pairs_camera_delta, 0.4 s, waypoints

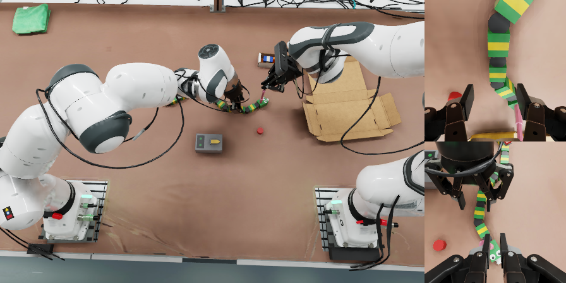R 209 -223 1089, -57 27 77, 3 -94 35, 15. L 122 -153 1159, 38 37 85, 12 -93 35, 56. Camera 1094, -1 -35 -94

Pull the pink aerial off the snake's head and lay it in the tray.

R: position x=+7 y=+9 z=-6 rotation rx=+0.2 ry=+1.0 rz=-0.3 grip=+1 | L: grip=+1
